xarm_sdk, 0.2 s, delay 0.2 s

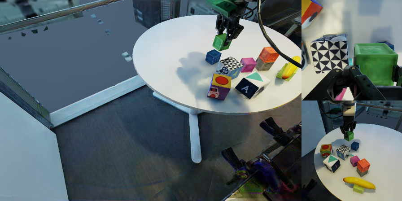R 645 -177 154, 2 2 -100, 98 -19 2, 49. Camera 250 416 526, 57 -28 -78, -50 -86 -6
arm.set_servo_cartesian([645.5, -176.6, 154.0, 179.0, -1.3, 79.1])
arm.set_gripper_position(468)

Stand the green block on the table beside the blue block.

arm.set_servo_cartesian([690.7, -135.3, 68.5, 180.2, 0.1, 90.2])
arm.set_gripper_position(84)
